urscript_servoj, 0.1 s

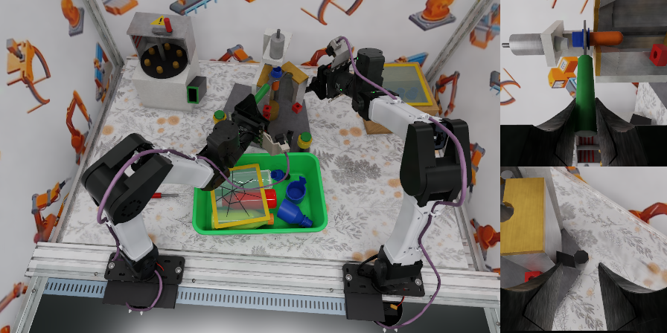R joints 11 114 81 11 -27 -11, 543 -143 159, 73 58 -36, 62 -79 1, 42. L joints -40 101 42 60 -12 91, 415 49 205, 88 -48 1, 0 0 -100, 20. Camera -131 35 850, 47 1 -88, 5 -100 1
servoj([0.1844, 1.9955, 1.4055, 0.1867, -0.4670, -0.1835]) # right
rq_move(141) # right
servoj([-0.6905, 1.7636, 0.7388, 1.0502, -0.2030, 1.5923]) # left
rq_move(201) # left

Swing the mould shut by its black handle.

servoj([0.1962, 2.0447, 1.4403, 0.2040, -0.4513, -0.1653]) # right
rq_move(142) # right
servoj([-0.6800, 1.7631, 0.7289, 1.0577, -0.2009, 1.5982]) # left
rq_move(245) # left
